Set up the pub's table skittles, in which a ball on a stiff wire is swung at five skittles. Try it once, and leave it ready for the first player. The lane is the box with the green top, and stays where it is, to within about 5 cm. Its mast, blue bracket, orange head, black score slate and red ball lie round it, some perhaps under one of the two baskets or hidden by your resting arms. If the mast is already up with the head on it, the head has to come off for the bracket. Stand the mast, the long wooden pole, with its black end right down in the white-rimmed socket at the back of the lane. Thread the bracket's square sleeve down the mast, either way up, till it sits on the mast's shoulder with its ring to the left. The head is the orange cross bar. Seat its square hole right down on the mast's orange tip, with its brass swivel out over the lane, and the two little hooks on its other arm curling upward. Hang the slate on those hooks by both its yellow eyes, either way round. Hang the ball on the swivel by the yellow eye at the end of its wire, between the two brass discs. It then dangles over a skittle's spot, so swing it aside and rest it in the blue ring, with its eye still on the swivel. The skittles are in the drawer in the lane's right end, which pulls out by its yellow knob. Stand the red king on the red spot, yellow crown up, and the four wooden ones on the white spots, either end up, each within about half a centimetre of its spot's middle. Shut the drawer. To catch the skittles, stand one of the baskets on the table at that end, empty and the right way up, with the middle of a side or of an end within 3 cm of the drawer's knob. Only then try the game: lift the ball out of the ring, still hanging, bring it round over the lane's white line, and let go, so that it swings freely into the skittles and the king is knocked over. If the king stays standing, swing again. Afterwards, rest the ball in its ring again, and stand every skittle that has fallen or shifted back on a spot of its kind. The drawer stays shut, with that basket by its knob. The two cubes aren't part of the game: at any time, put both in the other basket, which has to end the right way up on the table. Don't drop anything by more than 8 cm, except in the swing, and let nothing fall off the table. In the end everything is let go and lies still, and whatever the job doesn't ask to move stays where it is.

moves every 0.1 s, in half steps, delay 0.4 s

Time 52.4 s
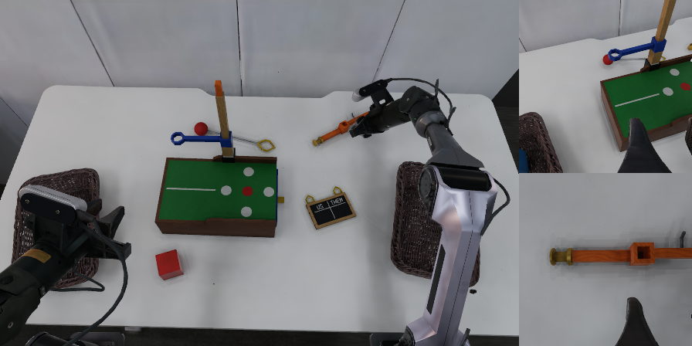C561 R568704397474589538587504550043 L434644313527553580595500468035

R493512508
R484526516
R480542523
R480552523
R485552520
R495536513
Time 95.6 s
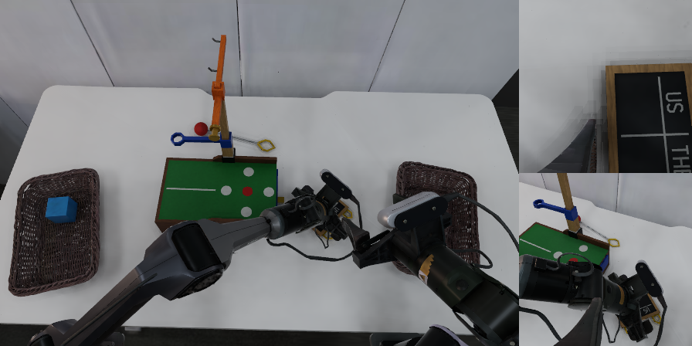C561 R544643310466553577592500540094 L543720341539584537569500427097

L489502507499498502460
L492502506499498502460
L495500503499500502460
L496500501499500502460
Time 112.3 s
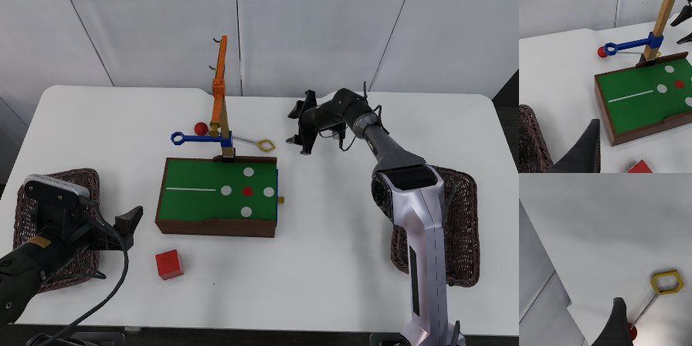C561 R519705394451581531487528405063 L436644314528558577595495469091

R484498484482502515500 L501496503
R491494489490502509500 L501496503
R494492492494500506500
R496494492496500505500
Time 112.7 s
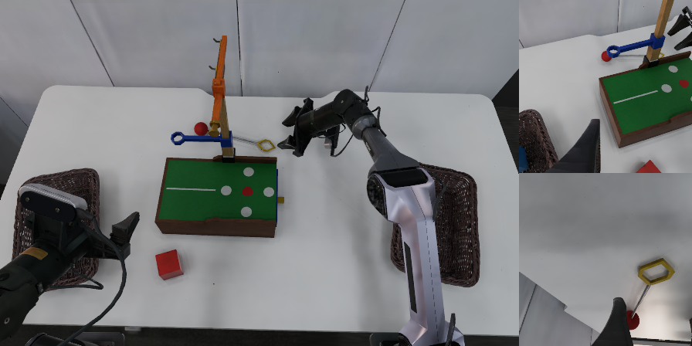C561 R514708392438576520476506403063 L435644313528555579595499467091

R498494493
R496494492
R499496491
R498496493
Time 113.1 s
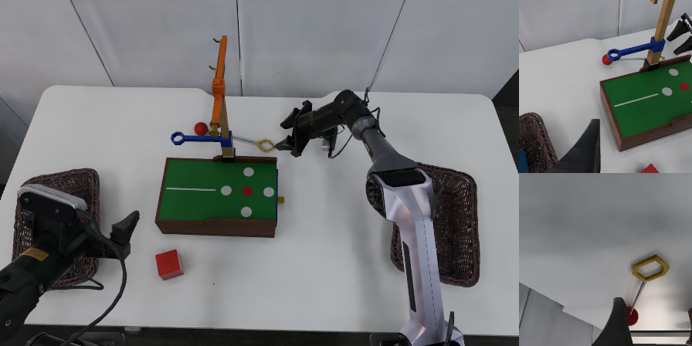C561 R513708391437575518475502403063 L435643313528553580595500468091

R499494496
R501494498
R500494500
hold
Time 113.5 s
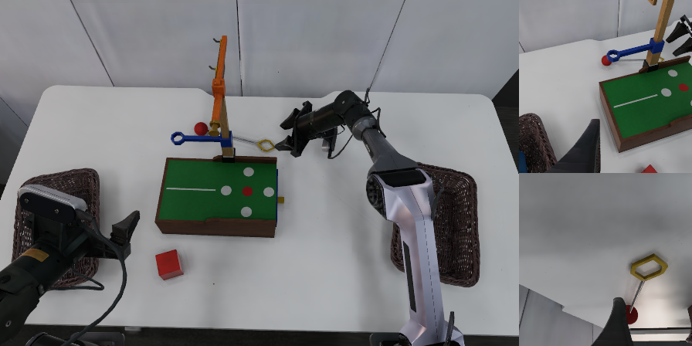C561 R513709390436575517475500403063 L435643313528553580595499468091

hold
hold
hold
R486514504
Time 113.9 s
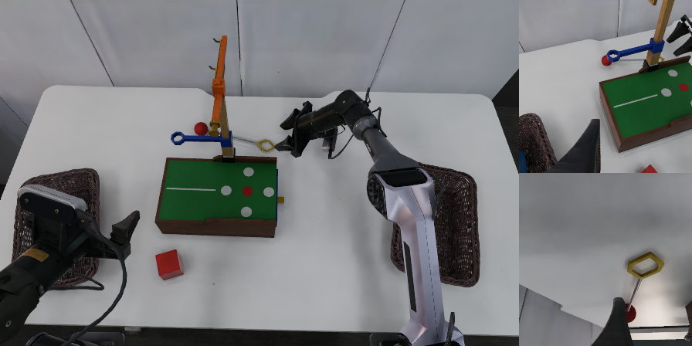C561 R513708390435574517475500403063 L435643313528553580595499468091

R471528505
R465538511
R459544509
R461542508
R474530508
R480524508
R483522507
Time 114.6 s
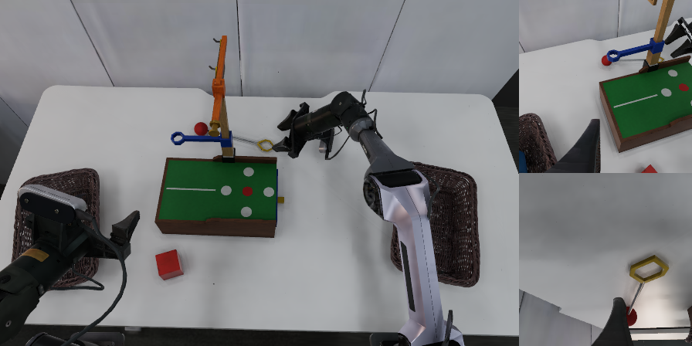C561 R509711391435574516475500403063 L435643313528553580595499468091

R483524507
R482524504
R484522503
R484522503
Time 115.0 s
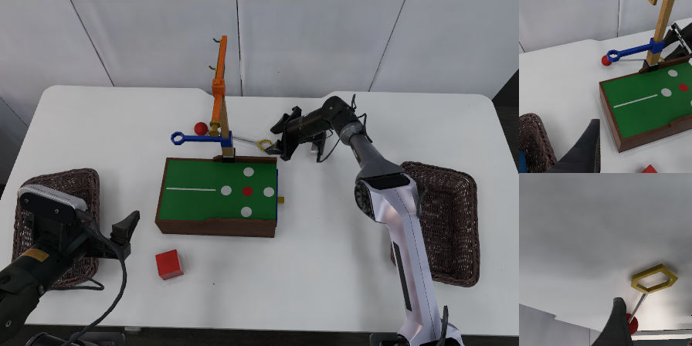C561 R506715392434574516475499403063 L435643313528553580595499468091

R484522505
R486520504
R489516501
R492512499
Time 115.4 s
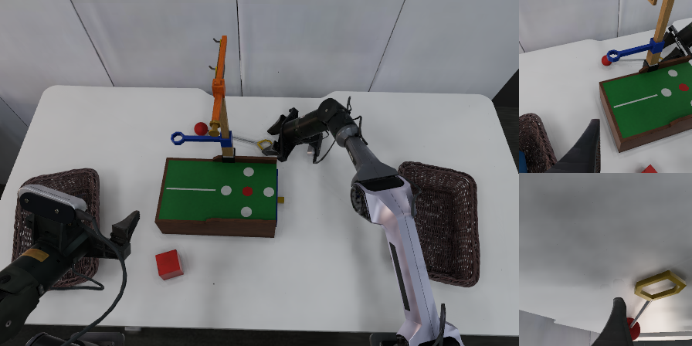C561 R504717392434574517475499403063 L435643313528553580595499468091

R494510500
R494510498
R495510496
R495510496
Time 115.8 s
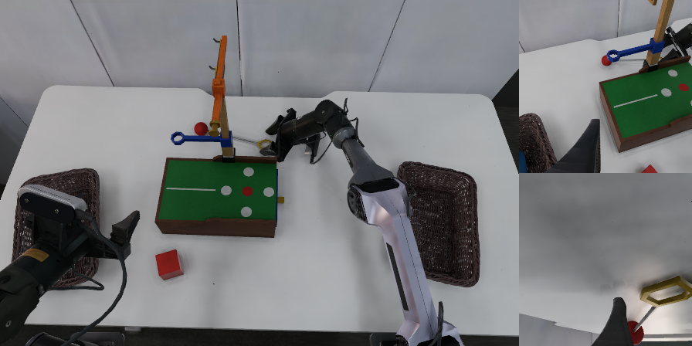C561 R503718393435574517474500403063 L435643313528553580595499468091

R496508499
R500506500
hold
hold
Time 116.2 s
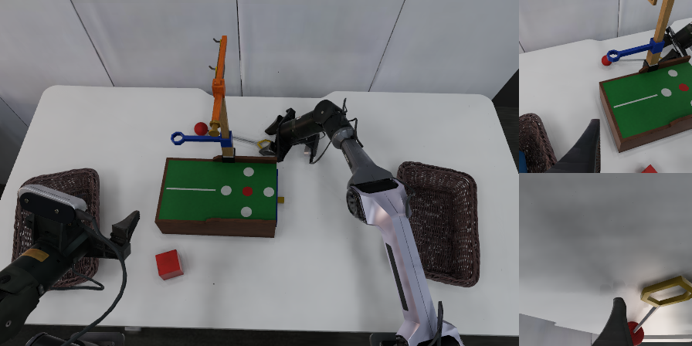C561 R502719393435574517475500403063 L435643313528553580595499468091

hold
hold
R500498500500498500460
R500498500500498500460
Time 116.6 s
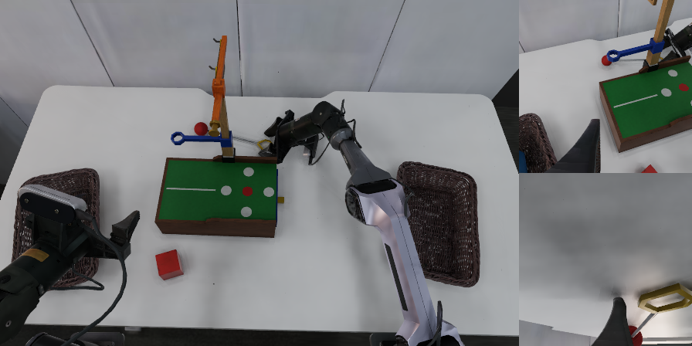C561 R502720393435574517475500403063 L435643313528553580595499468091

R502498501500498500460
R501500498497500501463
R501500498497500501463
R501500498500500500463
hold
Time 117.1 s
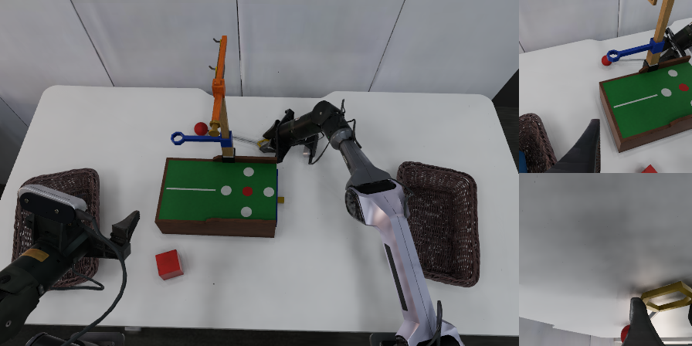C561 R502720393435574517475501403038 L435643313528553580595499468091

hold
hold
hold
R502482501
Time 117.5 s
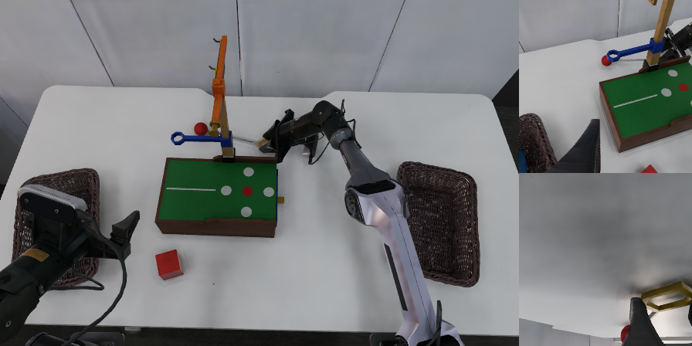C561 R502720393435574517475500403038 L435643313528553580595499468091

R502464501
R501450503
R499436502
R499438504
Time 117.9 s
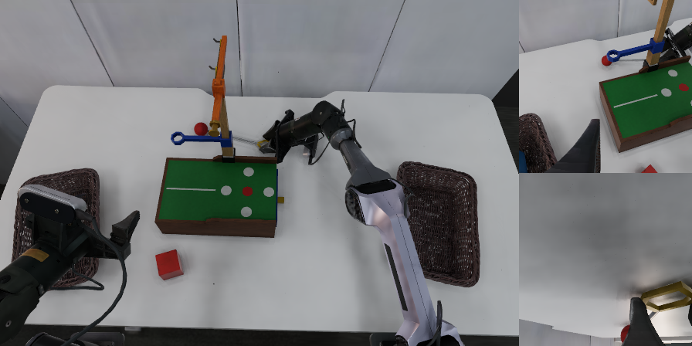C561 R502720393435574517475500403038 L435643313528553580595499468091

R498442506
R497460503
R497472503
R498476506
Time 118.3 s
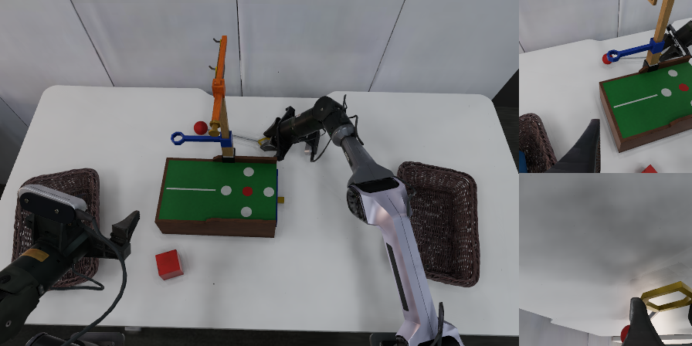C561 R502713393436575516476500403038 L435643313528553580595499468091

R496480505
R496482505
R496482505
R496484505
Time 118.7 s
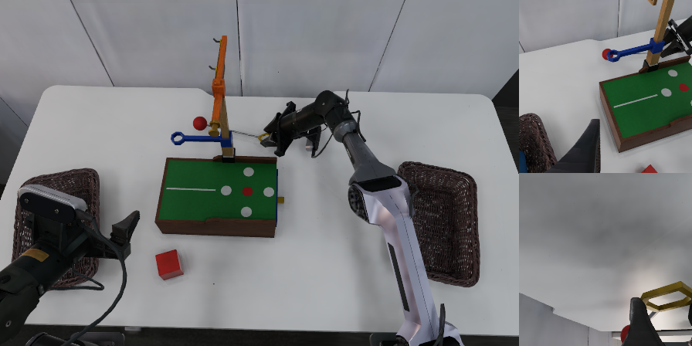C561 R503711393436575516476500403038 L435643313528553580595499468091

R497488503
R497490501
R497494501
hold
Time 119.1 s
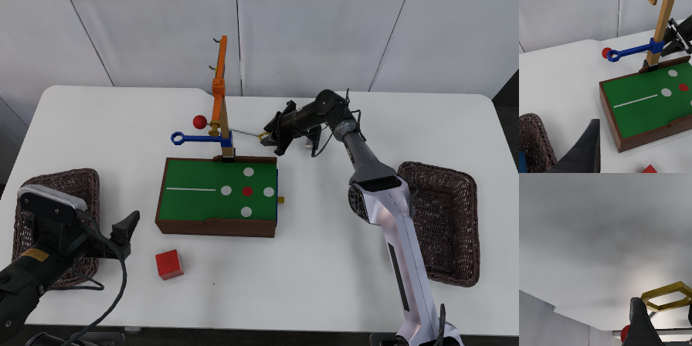C561 R503710393436575516475500403038 L435643313528553580595499468091

hold
R499504497
R499504497
R501504498
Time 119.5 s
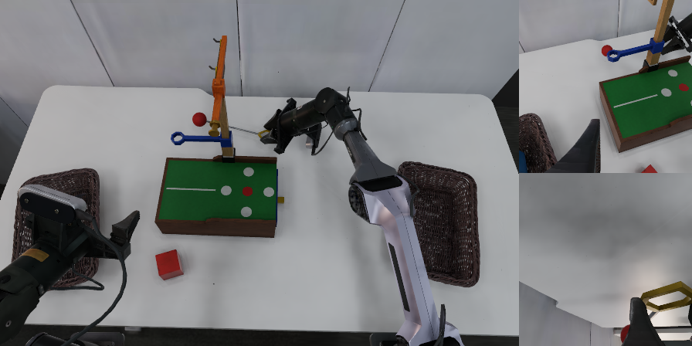C561 R502708393435574517475501403038 L435643313528553580595499468091

R501504498
R501504498
R501504498
hold
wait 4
